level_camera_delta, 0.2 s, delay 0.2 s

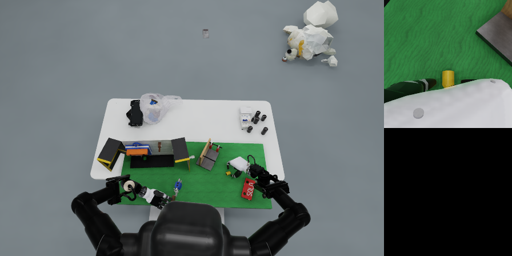R 237 1227 359, -59 77 -25, -38 0 93, 36, tips -56 110 186, -62 170 204, -63 120 151, -83 124 141, -103 129 132. L -93 1166 190, 97 -24 -8, 24 97 -2, 29, tips 36 113 188, 38 179 198, 43 126 147, 64 131 139, 85 135 132. Camera 1286, 1 88 47, 100 -1 0

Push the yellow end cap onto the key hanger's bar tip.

R497514498500500500499t500501500i500500500 L500500500500500500471t500499500i500499500m500500500
